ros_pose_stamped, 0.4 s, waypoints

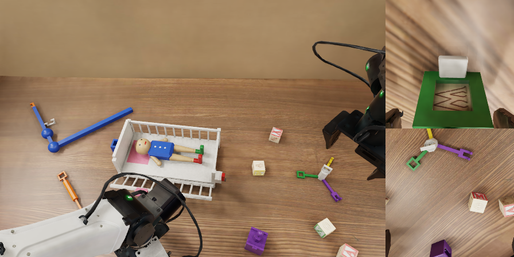R 323 -298 192, -1 2 -100, -75 -66 0, 91. L 193 153 31, 19 18 -96, -70 72 -1, 64. Camera 7 -5 703, 60 6 -80, 5 -100 -4
right_pose: {position: {x: 0.3234, y: -0.2976, z: 0.1921}, orientation: {x: -0.911, y: 0.413, z: 0.010, w: 0.005}}
right_gripper: {position: 0.0910}
left_pose: {position: {x: 0.1928, y: 0.1530, z: 0.0313}, orientation: {x: -0.374, y: 0.918, z: 0.047, w: 0.125}}
left_gripper: {position: 0.0642}

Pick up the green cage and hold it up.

right_pose: {position: {x: 0.3235, y: -0.2976, z: 0.1920}, orientation: {x: -0.911, y: 0.413, z: 0.010, w: 0.005}}
left_pose: {position: {x: 0.1925, y: 0.1569, z: 0.0293}, orientation: {x: -0.370, y: 0.920, z: 0.051, w: 0.123}}
left_gripper: {position: 0.0652}
